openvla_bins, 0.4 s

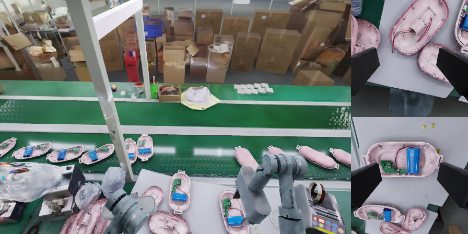R 255 359 651, 0 76 65, 4 65 -76, 88. L -142 375 651, 0 57 82, 99 -12 9, 88. Base. Camera 808, 0 -76 -65

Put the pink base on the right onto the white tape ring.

126 168 150 128 127 128 254 128 128 128 128 128 128 254 128 128 128
